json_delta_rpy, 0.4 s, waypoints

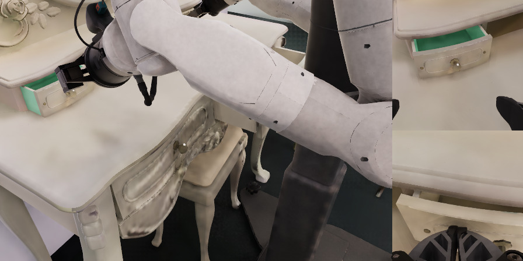R 520 -266 804, 81 11 -57, 13 -99 -1, 0. L 362 302 886, 79 -22 -57, -28 -96 -3, 82. Camera -89 658 1174, 43 -68 -60, -85 -53 0

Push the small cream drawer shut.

{"right": {"position": {"x": 20.1, "y": -0.7, "z": 1.1}, "rotation": {"roll": -0.2, "pitch": -0.2, "yaw": 0.0}}}
